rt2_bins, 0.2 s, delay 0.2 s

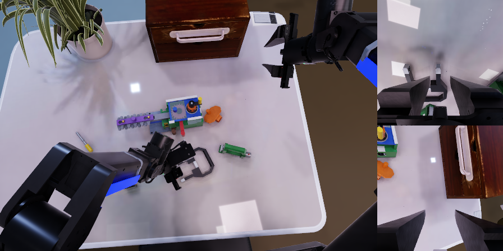R 526 -300 273, 53 28 -80, 85 -19 50, 46. L 305 7 35, 12 -33 -94, 95 31 1, 36. Camera 206 -40 759, 30 -3 -95, -16 -99 -2

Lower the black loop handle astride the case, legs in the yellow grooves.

0 128 128 128 128 128 128 125 128 129 128 128 128 128 154
